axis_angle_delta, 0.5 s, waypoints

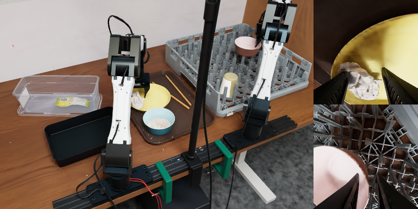R 363 -563 131, 30 1 -95, -55 -81 -19, 28. L 389 30 23, -2 1 -100, -37 -93 0, 51. Camera -550 377 811, 69 -32 -64, -42 -91 0

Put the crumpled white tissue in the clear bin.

right position: 0.0 0.0 0.1; rotation: -0.71 -0.70 0.00 0.1; gripper: 2.8
left position: 0.0 0.0 0.1; rotation: 0.78 -0.33 -0.53 0.3; gripper: 4.0
